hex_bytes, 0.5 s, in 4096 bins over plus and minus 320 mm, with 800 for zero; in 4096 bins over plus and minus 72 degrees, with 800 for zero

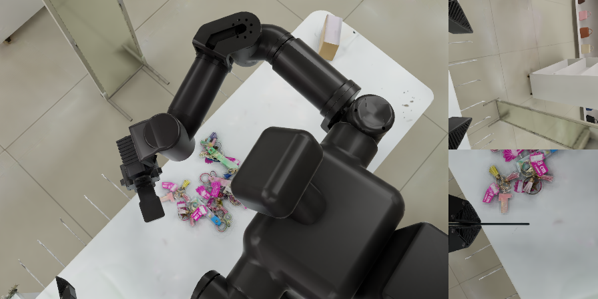R -207 1198 247, -8 100 -3, -94 -9 -34, 3. L -415 1081 -7, -42 61 67, 84 -1 54, 103. Camera 1316, 0 96 28, 100 0 0

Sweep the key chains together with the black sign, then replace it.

7FA79E8BB81A7F8812FFF800800800800800800000
